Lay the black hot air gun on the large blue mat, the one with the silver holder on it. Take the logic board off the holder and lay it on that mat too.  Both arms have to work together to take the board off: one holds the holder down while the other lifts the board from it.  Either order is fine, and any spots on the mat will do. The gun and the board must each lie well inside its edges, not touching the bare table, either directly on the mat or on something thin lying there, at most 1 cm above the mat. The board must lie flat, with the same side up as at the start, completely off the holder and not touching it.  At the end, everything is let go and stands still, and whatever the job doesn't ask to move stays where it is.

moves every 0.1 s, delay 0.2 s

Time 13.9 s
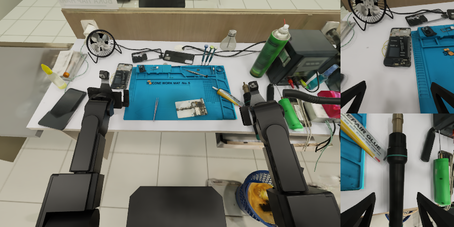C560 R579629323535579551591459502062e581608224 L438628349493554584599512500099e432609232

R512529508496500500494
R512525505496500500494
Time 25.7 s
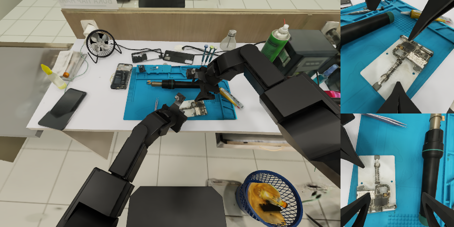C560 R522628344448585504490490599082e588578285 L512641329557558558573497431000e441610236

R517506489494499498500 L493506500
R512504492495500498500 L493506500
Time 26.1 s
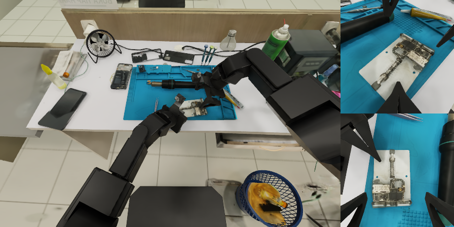C560 R526630339451587496487498599088e591577284 L512641329557558558573497431000e441610236

R511506498500500497500 L493505500
R505500501 L493506499
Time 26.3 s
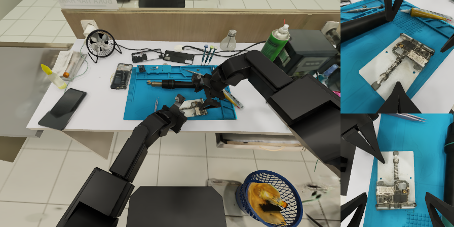C560 R527633336451587493487501599088e593576284 L512642329557558558573497431000e441610236

R502500500 L493505500
R502502497e506493503 L493506499
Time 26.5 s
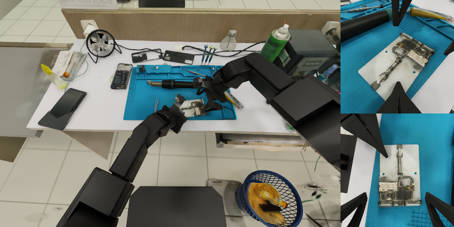C560 R528634336451587493488501599088e594575284 L512642329557558558573497431000e441610236

R502502497500499499500e507491504 L493505499
R506500497500498498500 L493505499
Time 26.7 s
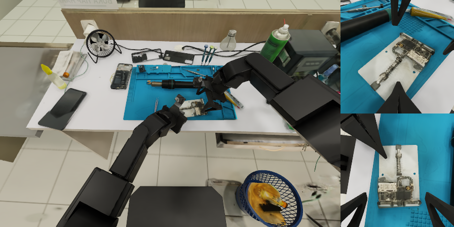C560 R527634336450587494489500599088e594575284 L512642329557558558573497431000e441610236

R503493506 L493505499
R503492507 L493505499
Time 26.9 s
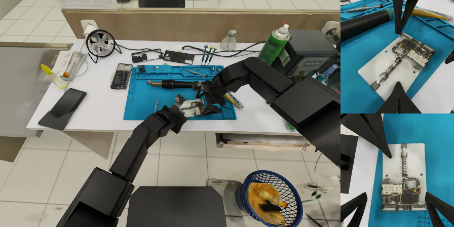C560 R527636334452587492488502599088e595574284 L512642329557558558573497431000e441610236

R504493506 L494504499
R503493506 L494504499
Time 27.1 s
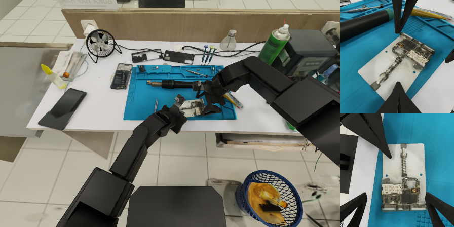C560 R527636334452587492488502599088e595574284 L512642329557558558573497431000e441610236

R503494505 L494504499
R501497502 L494504499
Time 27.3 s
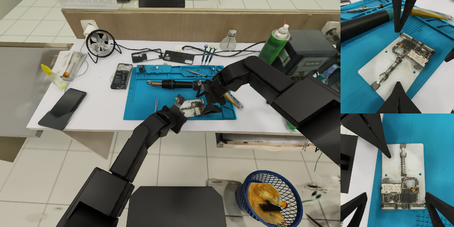C560 R528635335452587493488501599088e595574285 L512642329557558558573498431000e441610236

L495504499
L495504500
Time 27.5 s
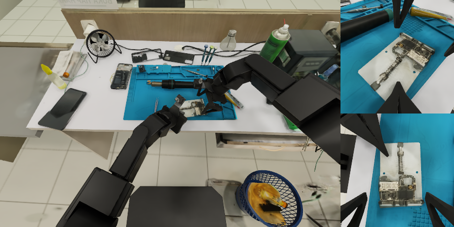C560 R529635336452587493488501599088e595573285 L512642329557558558572498431000e441610236

L496503500
L496503500
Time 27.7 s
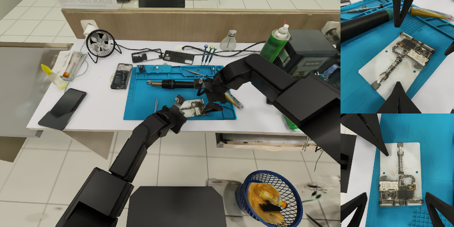C560 R528635336452587493488501599088e595573285 L511642329557558558572498431000e441610236

L497503500
L497503500
R496507499501498500500 L498503499
R493514499501496499500 L497503499
R491517497500496499500 L497504500
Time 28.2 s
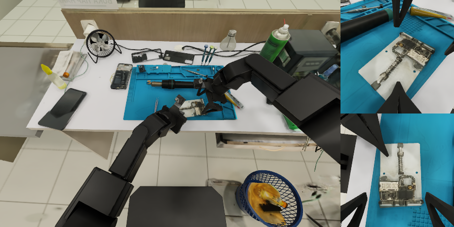C560 R528635336451587494487499599088e595573285 L511642329557558558572498431000e441610236

R491517498 L497504500
R492516499 L497504500
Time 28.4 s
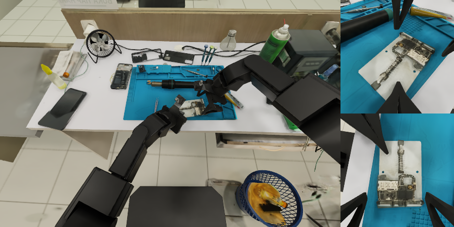C560 R528638335452588494484498599088e594573285 L511642329557558558572499431000e441610236

R496516500e493496508 L497505499
R497511500e495495507 L497504500
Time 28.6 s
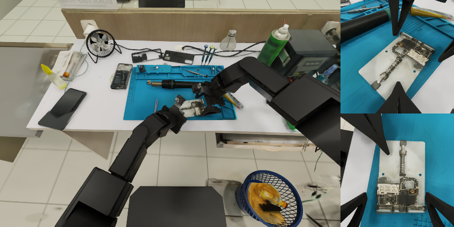C560 R527640335452588494483498599088e593573286 L511642329557558558572499431000e441610236

R500507500 L498504500
R500504500499501500474 L498504500
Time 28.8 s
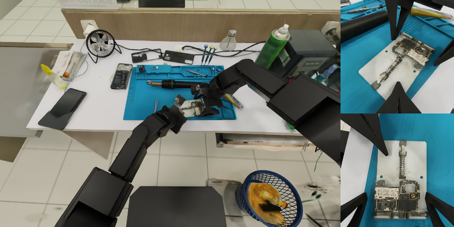C560 R527642335453588493482498598088e593573287 L511642329557558558572499431000e441610236

R500503501499501500474 L498504499
R500503500499501499485 L498504500
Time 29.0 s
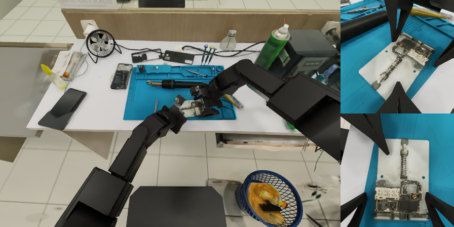C560 R526642335452588493483498598077e593572287 L511642329557558558572499431000e441610236

R499503500499501499489 L498504500
R500503500499501500489 L498504500
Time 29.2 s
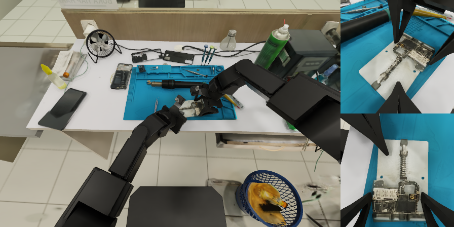C560 R526642335452588493483498598074e593572287 L511642329557558558572499431000e441610236

R500503500499500500489 L498504499
R500498500 L498504499
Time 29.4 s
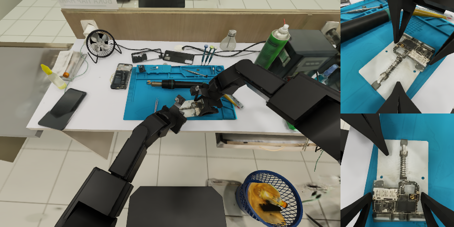C560 R526642335452587493483499599074e592572287 L511642329557558558572499431000e441610236

R500494500 L498504500
R500490500 L498504500
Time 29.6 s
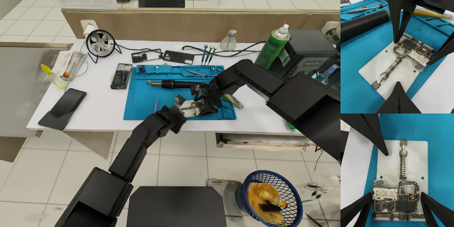C560 R526642335452588492483499599074e592572288 L511642329557558558572499431000e441610236

R499487501 L498504500
R498486502 L498504500
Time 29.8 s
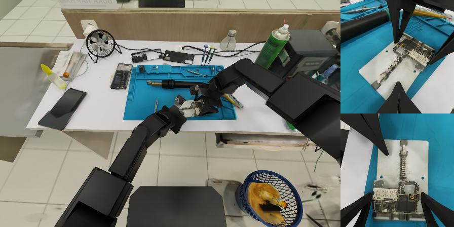C560 R526641335454588492483501599074e592572288 L511642329557558558572499431000e441610236

R497487502 L498504499
R496486503502499502490 L498504499
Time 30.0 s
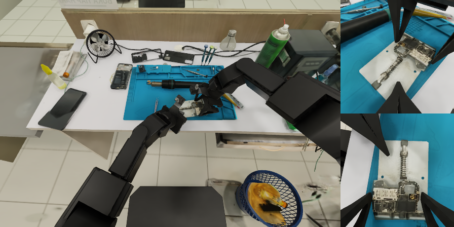C560 R527641335454588491484502599074e592572288 L511642329557558558572499431000e441610236

R496484503502499502490e507490504 L498504500
R495482503502499503490e507489505 L498504499
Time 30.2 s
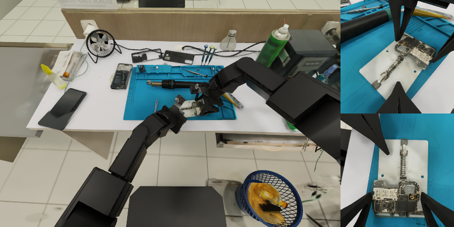C560 R527640335455589491484502599074e592572288 L511642329557558558572499431000e441610236

R499485503503497500490 L498504499
R501491500 L498504499
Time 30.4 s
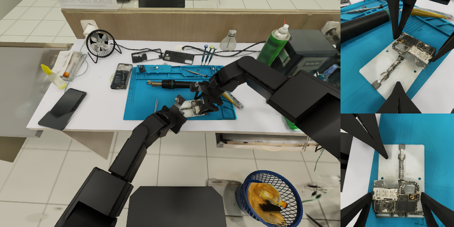C560 R525637336453588492484501599074e593570289 L511642329557558558572499431000e441610236

R501495498 L498504500
R500496498 L498504500
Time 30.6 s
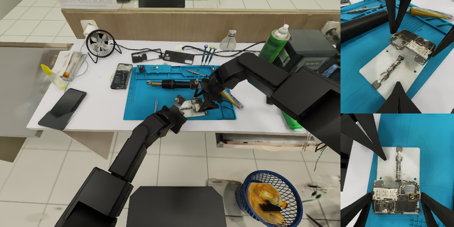C560 R525636336453588492484500599074e593569289 L511642329557558558572499431000e441610236

R500496499 L498504499
R500496498 L498504499
R501496499 L498504500
R501496499 L498504500
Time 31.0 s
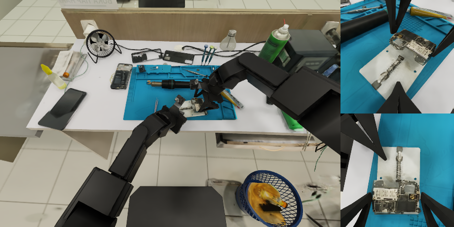C560 R525636336453588492484500599074e593569289 L511642329557558558572499431000e441610236

R500498500 L498504499
R499498500 L498504500
